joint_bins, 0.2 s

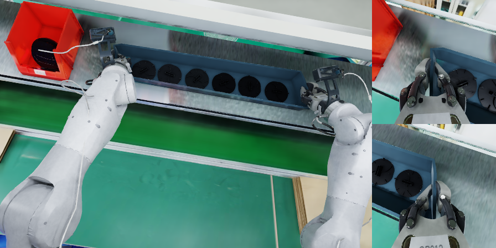R joints 33 -58 -24 -22 20 -30 49, 706 -419 457, 89 23 -40, 29 -95 10, 5. L joints 136 85 -113 -48 -80 29 -18, 742 238 459, 90 24 -36, 29 -95 11, 6. Camera 148 24 1016, 54 -6 -84, 7 -99 11

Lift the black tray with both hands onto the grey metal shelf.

129 129 128 125 127 130 127 77 127 126 127 124 129 126 132 77
